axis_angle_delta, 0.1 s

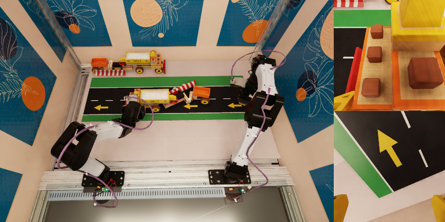R 398 -433 117, 0 -2 -100, 87 -50 0, 86. L 362 169 80, 84 1 -54, 1 -100 0, 63. Camera -166 -1 943, 50 -1 -87, -1 -100 0

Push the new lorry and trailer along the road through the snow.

right position: 0.0 0.0 -0.3; rotation: 0.33 0.73 0.60 0.5; gripper: 8.6
left position: 0.2 3.6 0.0; rotation: 0.65 0.43 -0.63 1.0; gripper: 2.2
